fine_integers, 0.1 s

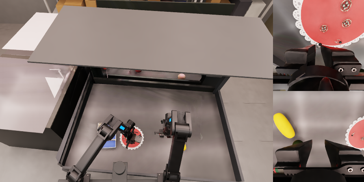R 298 -289 195, -2 0 -100, 1 100 0, 29. L 306 -62 54, -15 -39 -91, 94 -34 -1, 12. Camera -93 -47 1344, 57 -2 -82, -1 -100 2
29840,-28945,19452,-191,-31202,11,2948,30648,-6164,5358,23408,16411,-5158,1199

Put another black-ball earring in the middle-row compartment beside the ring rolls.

29835,-28934,19443,-182,-31197,-13,3050,32991,-1252,6099,23872,16650,-4576,0
